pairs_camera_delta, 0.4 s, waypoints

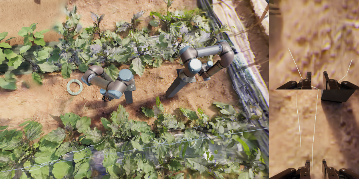R -338 122 2001, 18 34 92, 20 91 -37, 26. L 932 -226 2016, -1 30 95, 15 94 -30, 26. Camera 2102, 0 -30 -95

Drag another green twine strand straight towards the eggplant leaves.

R: position x=-1 y=-10 z=-28 rotation rx=+0.1 ry=-0.1 rz=+0.0 grip=+1 | L: position x=+1 y=-9 z=-28 rotation rx=+0.0 ry=+0.1 rz=+0.0 grip=+1
